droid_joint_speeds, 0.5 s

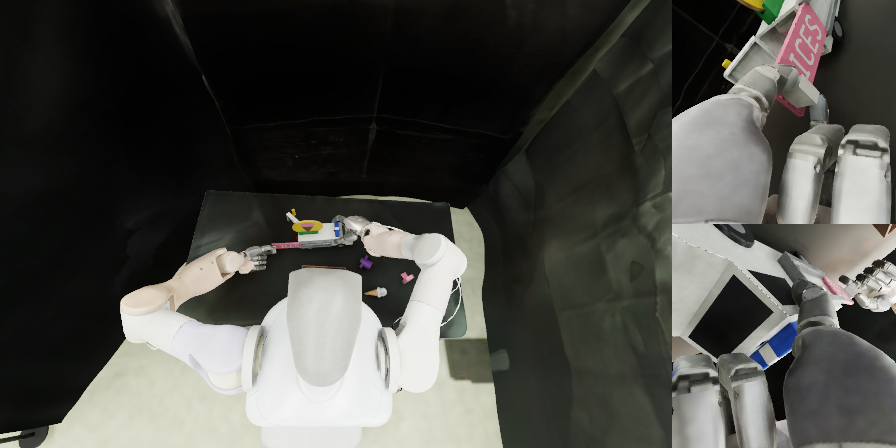R joints 102 -24 -59 81 -39 -30 12, 499 -46 79, -5 58 -81, -100 -10 -1, 73, tips -57 -57 202, -56 -147 200, -22 -78 98, -3 -80 91, 16 -86 80. L joints 69 -68 -14 91 24 1 -21, 417 219 77, 31 -95 -9, -5 7 -100, 21, tips -42 81 194, -41 113 195, -25 78 97, -3 80 94, 15 86 83. Camera -11 -22 1219, 44 -1 -90, 1 -100 2

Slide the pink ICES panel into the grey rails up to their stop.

[0.00, 0.00, 0.00, 0.00, 0.00, 0.00, 0.00, 0.43, 0.000, 0.000, 0.000, 0.000, 0.000, 0.000, 0.000, 0.000, 0.000, 0.000, 0.000, 0.000, 0.000, 0.000, 0.000, -0.08, 0.09, 0.00, -0.08, 0.06, 0.11, 0.09, 0.98, 0.000, 0.000, 0.000, 0.000, 0.000, 0.000, 0.000, 0.000, 0.000, 0.000, 0.000, 0.000, 0.000, 0.000, 0.000]
